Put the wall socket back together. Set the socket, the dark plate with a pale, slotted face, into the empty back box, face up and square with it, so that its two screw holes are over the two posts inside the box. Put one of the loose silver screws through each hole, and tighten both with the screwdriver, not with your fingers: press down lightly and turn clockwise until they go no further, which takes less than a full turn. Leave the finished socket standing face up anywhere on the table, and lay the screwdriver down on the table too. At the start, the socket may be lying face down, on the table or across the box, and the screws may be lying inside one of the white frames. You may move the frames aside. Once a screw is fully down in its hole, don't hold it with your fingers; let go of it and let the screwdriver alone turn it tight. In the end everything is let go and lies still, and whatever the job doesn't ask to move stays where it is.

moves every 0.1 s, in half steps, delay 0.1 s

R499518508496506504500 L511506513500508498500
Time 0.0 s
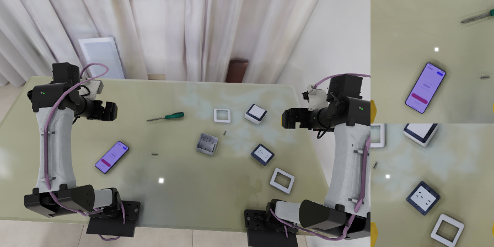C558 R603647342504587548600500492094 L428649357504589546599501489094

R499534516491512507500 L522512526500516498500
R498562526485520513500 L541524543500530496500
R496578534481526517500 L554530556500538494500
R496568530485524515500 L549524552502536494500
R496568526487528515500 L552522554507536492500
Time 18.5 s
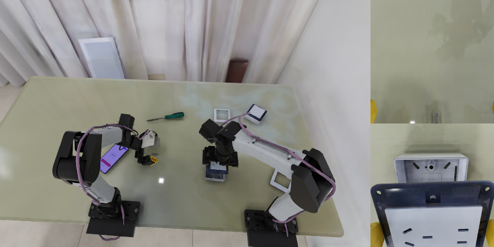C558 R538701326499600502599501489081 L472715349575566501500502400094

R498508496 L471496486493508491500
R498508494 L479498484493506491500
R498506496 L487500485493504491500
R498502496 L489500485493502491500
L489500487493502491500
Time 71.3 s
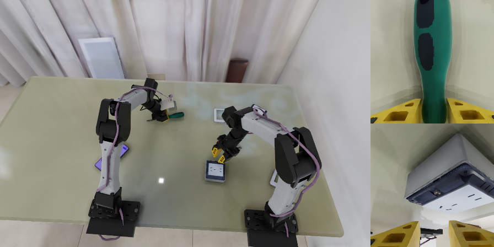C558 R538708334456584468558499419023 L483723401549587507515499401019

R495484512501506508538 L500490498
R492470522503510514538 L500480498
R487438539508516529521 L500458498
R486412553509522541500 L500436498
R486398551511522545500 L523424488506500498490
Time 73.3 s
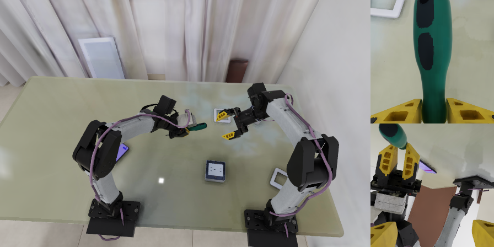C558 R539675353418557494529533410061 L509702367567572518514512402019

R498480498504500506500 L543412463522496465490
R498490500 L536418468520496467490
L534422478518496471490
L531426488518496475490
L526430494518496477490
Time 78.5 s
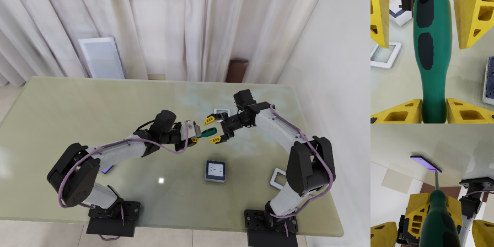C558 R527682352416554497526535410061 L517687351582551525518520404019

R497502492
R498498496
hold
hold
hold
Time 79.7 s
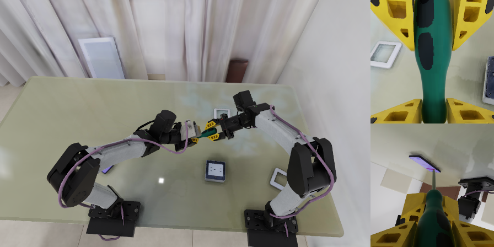C558 R526682351416554497526535410029 L517687351582551525518520404019

R500500500500500500472
R500500500500500500472
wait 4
L500500502500500500540
L500500502500500500540
L500500500500500500540
L500502500498500500538
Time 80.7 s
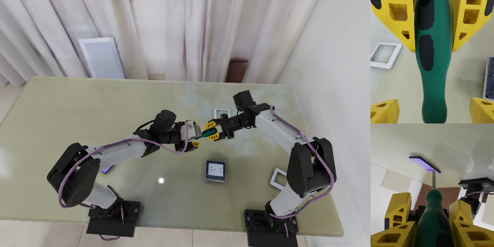C558 R527682351416554497526535410028 L517687351582551526518520404059

L500502500498500500533
L500502500498500500515
hold
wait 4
L484494495
L469486490
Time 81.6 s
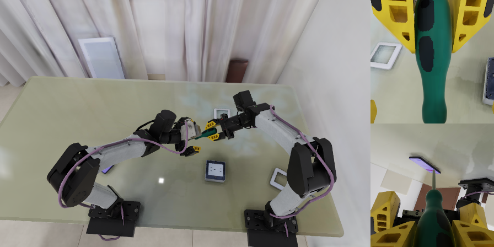C558 R527682351416554497526535410028 L517687351583550525518520404094

R512490497505500486490 L449474482
R525484494508500472490 L429464477
R541474491513498459490 L447498462492514505500
R551462492519498451490 L470542448481528511500
R561464482520494447490 L490576437471538514500
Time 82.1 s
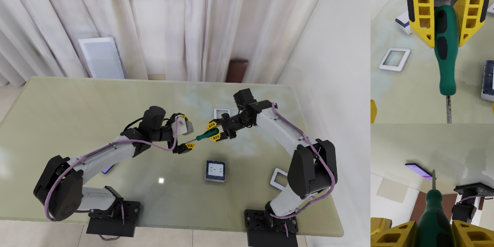C558 R529680350422563498530533411028 L510678349585547525517521404094

R568472471516494443490 L496580436467542514500
R571480459512492441490 L506572438469538508500
R574482451510490441490 L514560441474536502500
R572484443508490438490 L528554450482528501500
R572486439510492439490 L537552456488520499500
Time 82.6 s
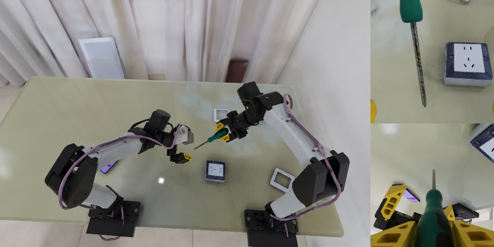C558 R538673344444583501543530415028 L512692340584554498495504400094

R573490435510492439490 L545550461494514498500
R577490435512494439490 L546548469496508498500
R580488441514496441490 L544552471
R580490449514498443490 L540550475496498500500
R569496465511500453490 L525542482498494500500
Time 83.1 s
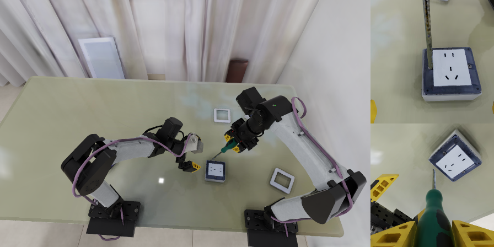C558 R547669331470595505557523421028 L522700333584553487484500401094

R562502476509502459490 L519538487500492500500
R553504488506504466490 L517534489500492500500
R547504491504504470490 L517536487498492502500
R541502493504504474490 L511536487498492502500
R534502494504504476490 L505530490498492502500
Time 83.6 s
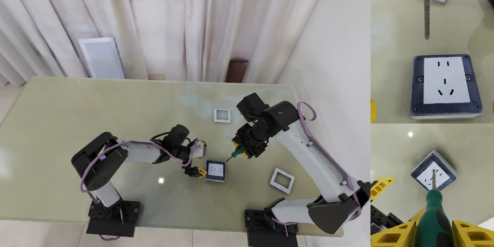C558 R553668326485598509561517423028 L528704329585551487485500401094

R528502498503504480490 L503528492498494502500
R526502502503504484490 L503526492498494504500
R524502504503504486490 L503530490498494504500
R522502504503504486490 L501532488498494504500
R520502503503504488490 L497530490498494506500
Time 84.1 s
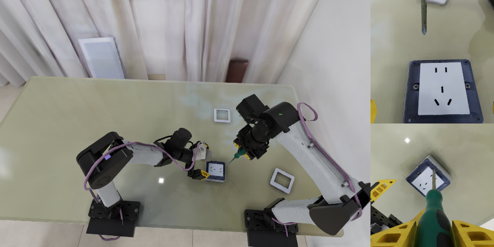C558 R555668325490599510562515423028 L530706328586549488486501401094

R514502503503502492490 L494526494498494506500
R508500501 L492522497498496506500
R504500500 L490522497498496506500
L488522497498496506500
L488522497498496506500
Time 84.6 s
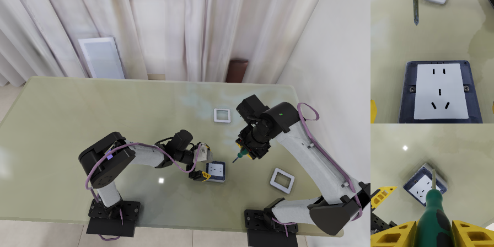C558 R558668325494599512562513422028 L531707327586549488486500401094

L490520497498496506500
L494514498
L496508500
L498502500
hold
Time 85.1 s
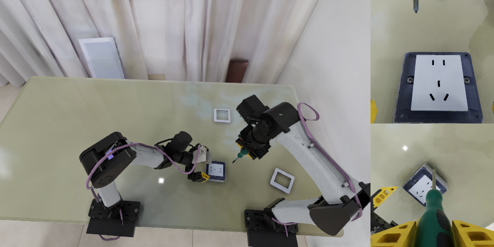C558 R558668325494599512562513422028 L530710327585552489488499401094

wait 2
R498500500502456496490 L504502496
R498500500505412490490 L509506493
R498500500505412490490 L509506493
R498500500507390488490 L508510497
R498500500507372486490 L508512501
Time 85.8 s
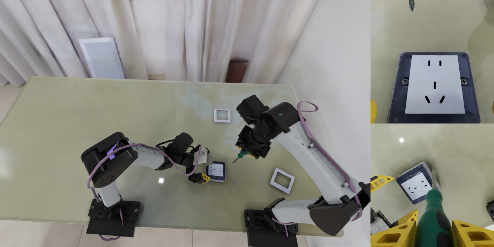C558 R558668325494599512583511445028 L531711326585552489488499401094

R498500500507394488490 L506510500
R498500500507390488490 L506510500
R498500502507382488490 L506508500
R498500502507392488490 L506510500
R496500502507382488490 L504512500
